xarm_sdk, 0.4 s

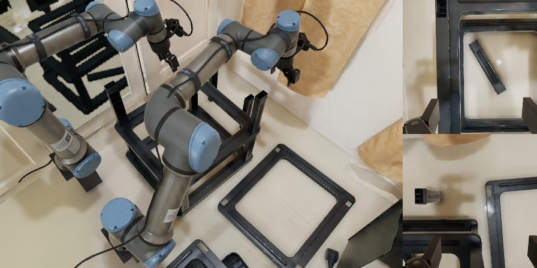R 782 -215 565, 21 0 -98, 0 -100 0, 81. L 491 130 566, 20 0 -98, 0 -100 0, 80. Camera -25 -670 1494, 36 41 -84, 76 -65 0
right.set_servo_cartesian([782.1, -214.9, 564.6, -179.7, -12.0, 0.1])
right.set_gripper_position(783)
left.set_servo_cartesian([491.1, 130.4, 566.2, -179.9, -11.8, 0.0])
left.set_gripper_position(774)

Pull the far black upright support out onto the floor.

right.set_servo_cartesian([710.2, -212.2, 534.2, -179.7, -12.0, 0.1])
right.set_gripper_position(781)
left.set_servo_cartesian([491.2, 130.6, 566.1, -179.9, -11.8, 0.0])
